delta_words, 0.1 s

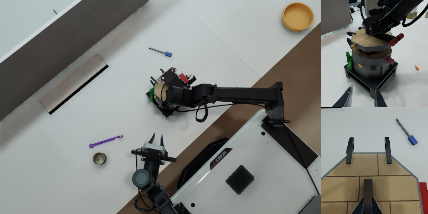R 22 998 302, -40 78 48, 76 0 65, 9. L -30 975 96, 19 21 96, 98 1 -19, 27. Camera 1200, -2 98 22, 100 2 0

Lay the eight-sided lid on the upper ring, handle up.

R left 2 down 1 near 1 tipaway 1 cw 1 tipleft 1 close 9 L right 0 tipaway 0 open 1
